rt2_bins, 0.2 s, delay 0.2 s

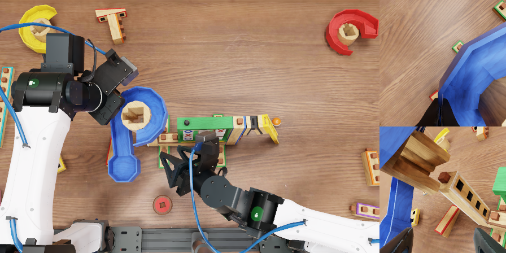R 190 67 201, 66 68 -34, 41 -69 -60, 52. L 304 190 246, 31 -31 -90, -69 -72 1, 3. Camera 26 42 910, 31 -2 -95, -1 -100 2

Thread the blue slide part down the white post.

0 128 128 128 128 128 128 113 127 128 124 130 126 127 255
